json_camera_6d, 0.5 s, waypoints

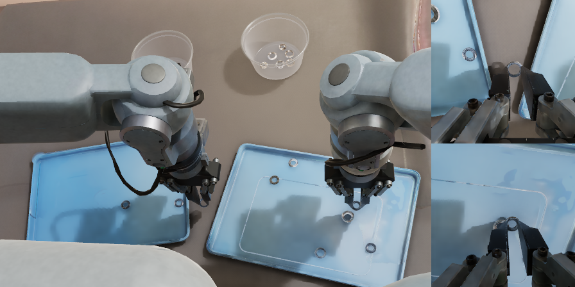R 215 92 875, 18 50 85, 98 1 -21, 12. L -20 91 921, 18 50 85, 98 0 -21, 13. Camera 860, -18 -50 -85
{"right": {"position": [0.215, 0.092, 0.875], "rotation": [0.114, -0.868, 0.483, 0.977, 0.010, -0.212], "gripper": 0.012}, "left": {"position": [-0.020, 0.091, 0.921], "rotation": [0.104, -0.867, 0.487, 0.979, 0.003, -0.205], "gripper": 0.013}}

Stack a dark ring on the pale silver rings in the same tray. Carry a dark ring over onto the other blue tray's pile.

{"right": {"position": [0.200, 0.111, 0.864], "rotation": [0.109, -0.868, 0.485, 0.978, 0.007, -0.209], "gripper": 0.008}, "left": {"position": [-0.095, 0.059, 0.957], "rotation": [0.100, -0.870, 0.484, 0.979, -0.002, -0.205], "gripper": 0.010}}
